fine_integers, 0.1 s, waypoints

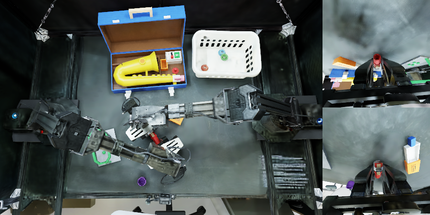R -53 59 23, -13 -10 -99, 60 -80 0, 27. L -93 30 24, 38 27 -88, -58 82 1, 22. Camera -136 -5 860, 22 2 -98, -1 -100 -2
-5318,5905,2310,29176,9813,-2377,2746,-9328,3001,2357,-8107,25480,2077,2180

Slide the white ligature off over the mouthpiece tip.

-3691,6935,2338,29341,9566,-2295,0,-9343,2852,2567,-8107,25491,2049,0
